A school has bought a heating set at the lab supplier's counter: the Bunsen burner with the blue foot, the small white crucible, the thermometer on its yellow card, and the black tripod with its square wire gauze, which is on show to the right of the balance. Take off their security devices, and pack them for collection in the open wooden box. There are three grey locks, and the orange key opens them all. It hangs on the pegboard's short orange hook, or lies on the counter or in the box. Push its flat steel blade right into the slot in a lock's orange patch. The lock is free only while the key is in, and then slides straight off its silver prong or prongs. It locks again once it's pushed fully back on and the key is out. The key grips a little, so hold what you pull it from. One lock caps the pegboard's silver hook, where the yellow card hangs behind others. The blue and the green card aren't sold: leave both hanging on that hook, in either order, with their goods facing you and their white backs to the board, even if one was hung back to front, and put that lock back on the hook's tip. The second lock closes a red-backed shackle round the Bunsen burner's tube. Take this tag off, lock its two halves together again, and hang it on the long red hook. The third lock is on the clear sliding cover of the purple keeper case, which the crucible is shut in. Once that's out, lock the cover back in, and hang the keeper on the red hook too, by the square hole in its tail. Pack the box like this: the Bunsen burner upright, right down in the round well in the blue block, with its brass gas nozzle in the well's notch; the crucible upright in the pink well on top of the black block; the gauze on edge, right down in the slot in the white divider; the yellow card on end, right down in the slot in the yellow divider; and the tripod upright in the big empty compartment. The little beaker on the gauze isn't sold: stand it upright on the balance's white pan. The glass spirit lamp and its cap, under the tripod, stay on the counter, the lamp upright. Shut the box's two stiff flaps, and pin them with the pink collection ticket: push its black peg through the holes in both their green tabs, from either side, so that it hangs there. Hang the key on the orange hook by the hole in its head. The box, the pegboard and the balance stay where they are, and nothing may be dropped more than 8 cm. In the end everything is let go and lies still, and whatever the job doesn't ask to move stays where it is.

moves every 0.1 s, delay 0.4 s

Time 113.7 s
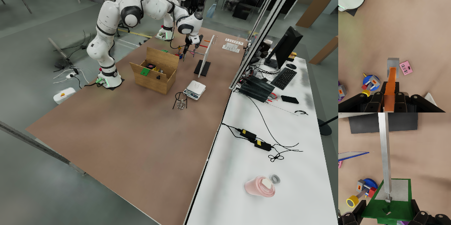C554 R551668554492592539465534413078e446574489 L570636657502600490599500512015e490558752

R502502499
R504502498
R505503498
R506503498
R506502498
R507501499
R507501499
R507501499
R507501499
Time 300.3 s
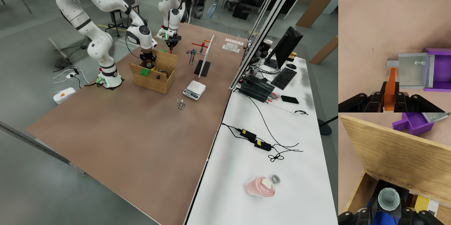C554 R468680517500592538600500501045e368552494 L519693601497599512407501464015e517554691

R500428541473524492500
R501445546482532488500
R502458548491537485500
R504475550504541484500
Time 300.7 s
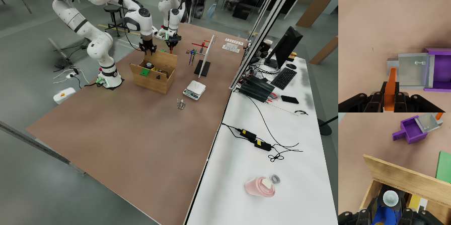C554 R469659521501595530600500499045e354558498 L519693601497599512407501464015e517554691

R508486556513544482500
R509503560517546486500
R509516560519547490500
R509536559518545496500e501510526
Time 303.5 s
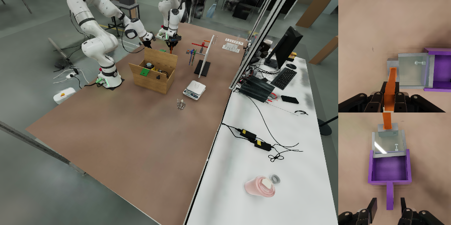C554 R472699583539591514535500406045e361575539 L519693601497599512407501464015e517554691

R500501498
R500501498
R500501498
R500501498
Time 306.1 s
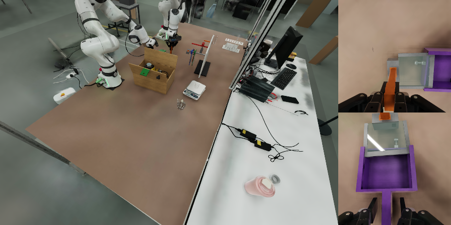C554 R478713585539591514535500406039e368584550 L519692601497599512407501464015e517554691

R500499499500500500485
R500499499500500500485
hold
hold
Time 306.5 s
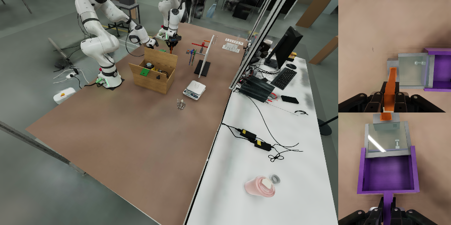C554 R479713585539591514535500406015e368585551 L519692601497599512407501464015e517554691

hold
hold
hold
R500501499
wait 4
L497500498499500501490
L495501496499500503490
L491501494499500503490
L487501493499501503490
L484502492
L482503491
L481503491
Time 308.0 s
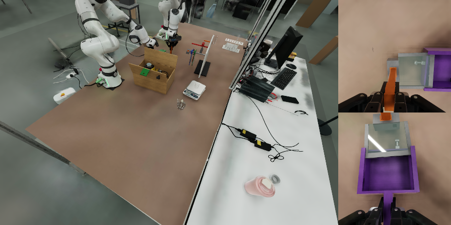C554 R479713585539591515535500406015e368585551 L519692601496599512407501464015e517554691

L480504491
L480505491
L480505491
L480506492
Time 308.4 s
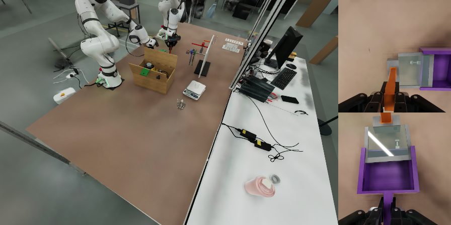C554 R479713585539591515535500406015e368585551 L516692600496599511406500465015e516554691

L480506492
L480506492
L480506492
L480506493
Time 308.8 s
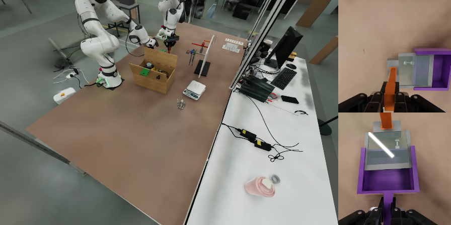C554 R479713585539591515535500406015e368585551 L513692599496599511406500466015e516555690

L481506493
L480506493
L481506493
L485506495
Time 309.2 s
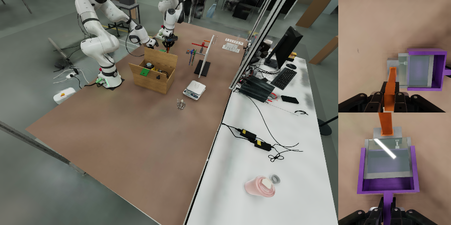C554 R479713585539591515535500406015e368585551 L510692597496599510406500465015e515555689

L489506496
L492506497
L493506498
L493506498
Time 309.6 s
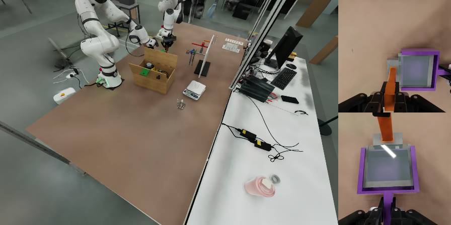C554 R479713585539591515535500406015e368585551 L506692596495599510406499465015e515555688

L493506498
L494506498
L495505498
L495504499
L495503499
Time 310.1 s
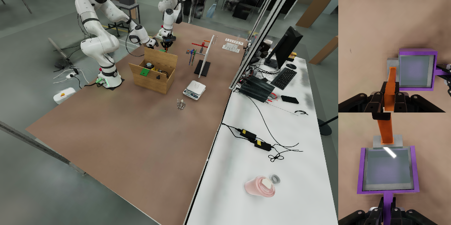C554 R479713585539591515535500406015e368585551 L505692595495599510406499465015e515556687

L495503499
L495503499
L495503499
L495503499
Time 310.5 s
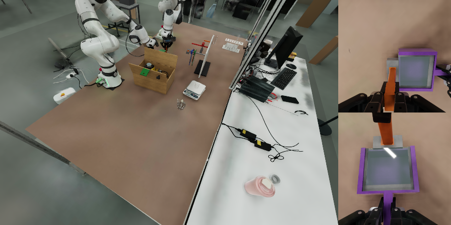C554 R479713585539591515535500406015e368585551 L505692595495599511406499465015e515556686

L495503499
L495503499
L495503499
L496503499
L498501500
L500499500
L500499500499500501540
L500499500499500501540
L500499500499500501540
L502499500499500500538
L505497499499500500530
L505497498499500499522
L505497499499500499513
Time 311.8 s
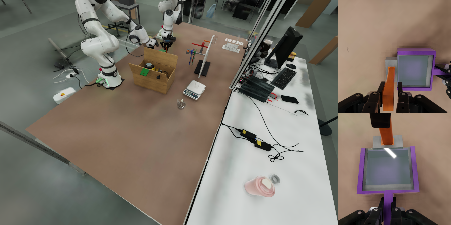C554 R479713585539591515535500406015e368585551 L504693595494599512406498465028e515556686

L505497500499500499505
L505498500
L504498501
L503498501
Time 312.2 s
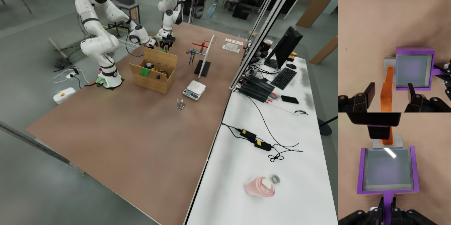C554 R479713585539591515535500406015e368585551 L503693595494599512407498464060e515556686

L502498501
L502499502
L502499502
L502500503
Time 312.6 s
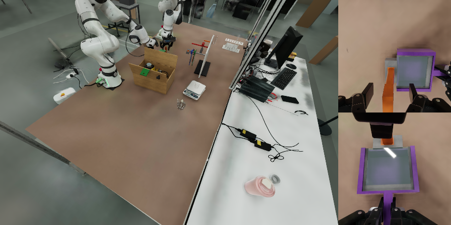C554 R479713585539591514535500406015e368585551 L504693595494599511407498464062e515556686

L502500503500495498500
L501499503500489497500
L501498502500476495500
L500497501500467492500
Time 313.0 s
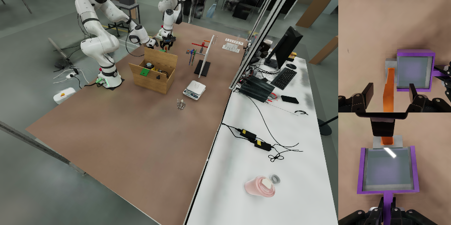C554 R479713585540591514535500406015e368585551 L504692595494599511407498464062e515556686

L499496501499462491500
L497496500499461491500
L497497501499465492500
L498498501499470493500
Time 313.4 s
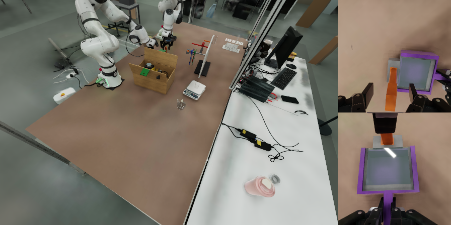C554 R479713585540591514535500406015e368585551 L505692595495599510412501452062e515556687

L499499501498474494500
L499499501498476495500
L499499500498475495500
L499499500498474495500
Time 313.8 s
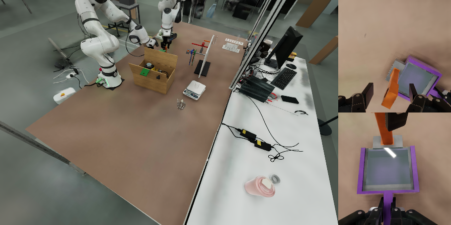C554 R479713585540591514535500406015e368585551 L505690595500600509435507425062e513555688

L499500500498475495500
L498500500498477495500
L498500500497473494500
L498500499496467493500
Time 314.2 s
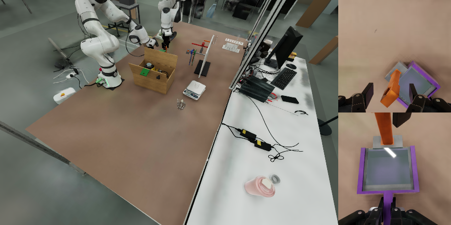C554 R479713585540591514535500406015e368585551 L505690595503600508455508411062e513555688

L498500499495463492500
L498500499494460492500
L498500499494464493500
L498501500495468494500
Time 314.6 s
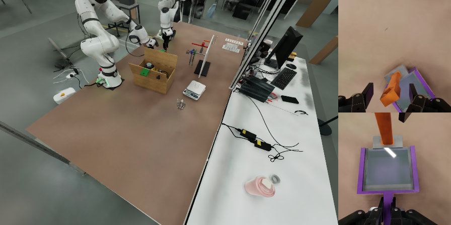C554 R479713585540591514535500406015e368585551 L506690595506600507479509403062e512555688

L498501500496475495500
L498501500497480496500
L498501500498487498500
L499501500498492498500
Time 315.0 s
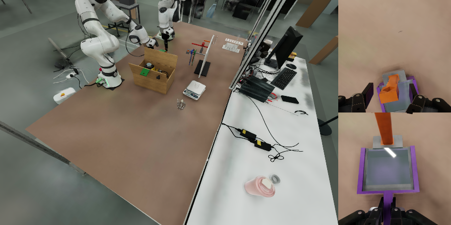C554 R479713585540591514535500406015e368585551 L506690595511599506515504401062e511555688

L499501500499496499500
L499501500499497499500
L498501500
L498501500
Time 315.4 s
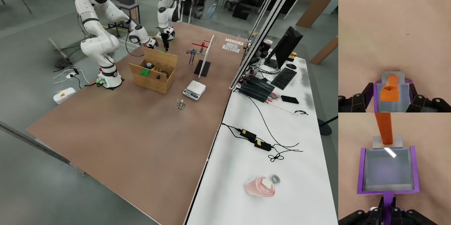C554 R479713585540591514535500406015e368585551 L506690595513599505533501405062e510555688

L498501500
L498501500
hold
hold
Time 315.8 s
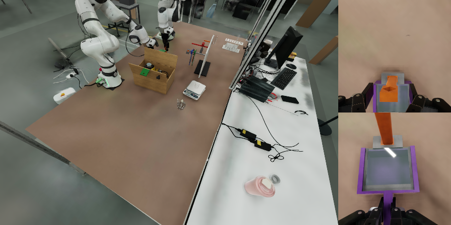C554 R479713585540591514535500406015e368585551 L506690595513599505535500406062e510555688

hold
hold
hold
hold
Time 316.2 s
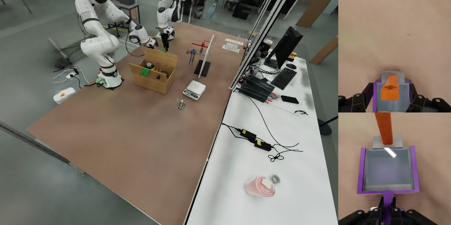C554 R479713585540591514535500406015e368585551 L505690595513599505536500407062e510555688

hold
L499501500
L499502500
L499502500
L499502500
L499502500500500500460
L499502500500500500460
L499501500500500500460
L499501500500500500460
L499501500500500500460
L500501500500500500467
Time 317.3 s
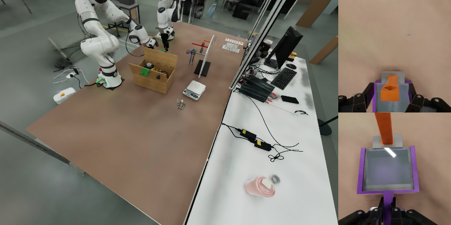C554 R479713585540591514535500406015e368585551 L505690595514599505536499407055e510555688

L500501500500500500473
L500501500500500500473
L500501500500500500473
hold
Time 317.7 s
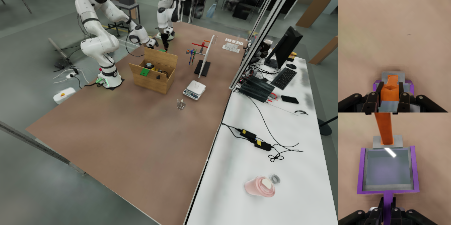C554 R479713585540591514535500406015e368585551 L505690595514599505536499407027e510555688

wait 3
L498500499
L496498498
L496495498
L496492498
L496488498
L497483499
L498476499
L500470500
L500466501
L501465501
L500472501
L499480503
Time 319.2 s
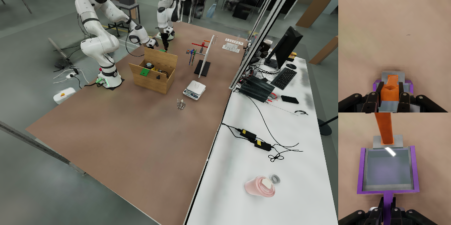C554 R479713585540591514535500406015e368585551 L505689595514599504536499407027e510555689

L498488504503501502490
L498491504503501502490
L497492504503501502490
L497492503503501502490
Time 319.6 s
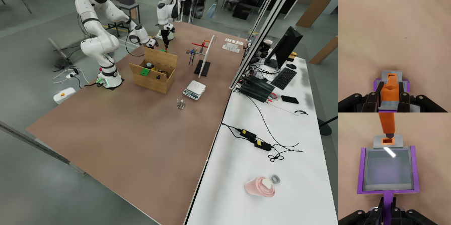C554 R479713585540591514535500406015e368585551 L506683594515599502536496407027e509553693

L498492502502501502490
L499493500
L500496500
hold
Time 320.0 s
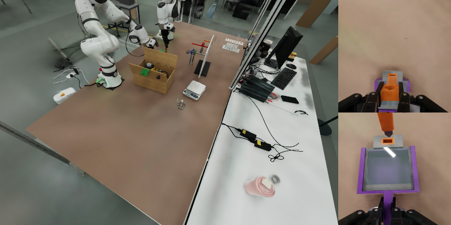C554 R479713585540591514535500406015e368585551 L506682595515599503536498407027e509553693

hold
hold
hold
hold
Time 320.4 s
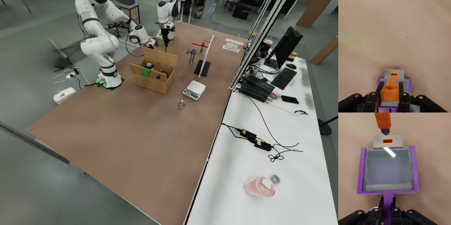C554 R479713585540591514535500406015e368585551 L505680595513599504535499406027e509553694

hold
hold
hold
hold
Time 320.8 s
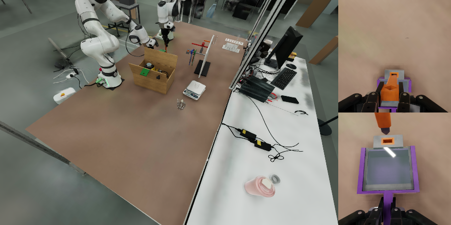C554 R479713585540591514535500406015e368585551 L505679595513599504535499406027e509553695

hold
L501492500
L503482501
L512475502500502500490
L521469503500503500490
R499489500 L540469506500506500490
R499478500 L556473509500509500490
R499464500 L573477512500513501490
R499450501 L583482516500515501490
R501439504505504500490 L587488519500519502490
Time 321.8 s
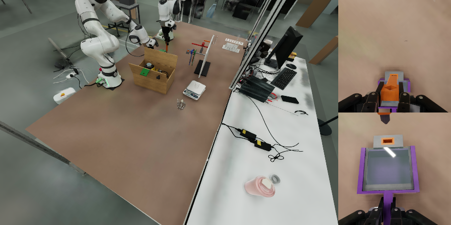C554 R479713585540591514535499406015e368585551 L509675596513599505533500406027e510552697

R502436507508506502490 L587492519499522502490
R510446506513513504490 L585496517498524502490
R518458505517519506490 L584498515498525502490
R528468504521526509490 L582499513498525501490
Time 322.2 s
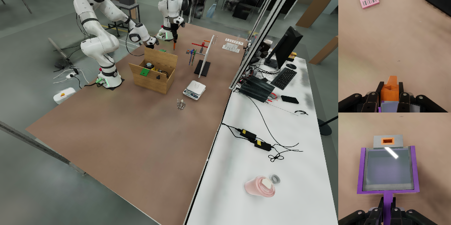C554 R480708584540591511535496406015e366583549 L531668598513599504521501402027e512550703

R535472505524530510490 L581500512497525501490
R537473508523529510490 L574500508497523501490
R537473512522526508490 L569501504498521501490
R533474514520523507490 L557501500498517500490
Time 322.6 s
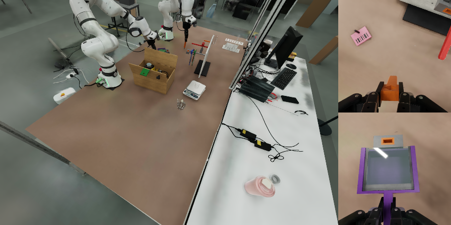C554 R483695585538591514522506403015e364577543 L559667604511599502497503400027e516550706

R529475515519521506490 L549502495499514500490
R535473515522526509490 L541503489499509499490
R543470515526532511490 L537503484499506499490
R555466515530541516490 L532502482499503499490
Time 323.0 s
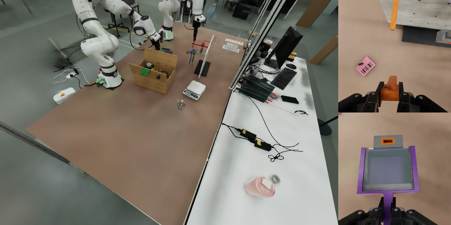C554 R491692583534592520493523403015e372575544 L581666609509600498475501403027e520550706

R565462515534547520490 L529502482
R571460515535550523490 L521502486
R574458516535551525490 L514502489
R574457516534551526490 L509502492
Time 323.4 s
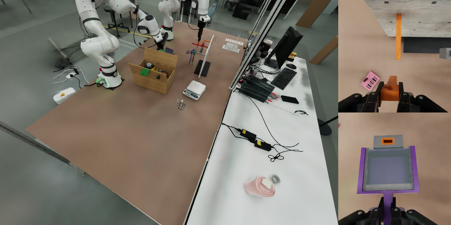C554 R499690585531591526464537414015e379575545 L592666609509600497466500406027e523551703

R574457517533550527490 L506501494
R569459516529546526490 L506501495
R566461515526542525490 L505501496
R562464513522535521490 L503501497
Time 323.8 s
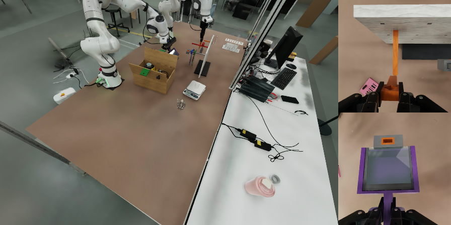C554 R516684586525589539420541457015e393575546 L597666607509600497465500406027e525553699

R560465511519530518490 L501501497
R564467505515523513490 L499501498
R569467500512518509490
R570468496509512503490
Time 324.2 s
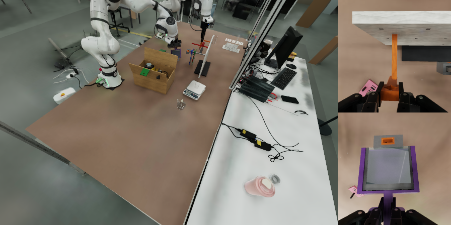C554 R531679587520583552402519507015e408578545 L598667606509599496465500406027e526553698

R569468493506508499490
R559468496505505497490
R550467500504503496490
R537466505504502496490
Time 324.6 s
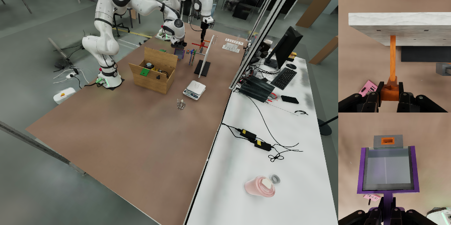C554 R544678587517581557405499530015e420583545 L598667605509599497465500406027e526553698

R528464509505501495490
R522464511505501495490
R519464512505501495490
R518464512505501495490
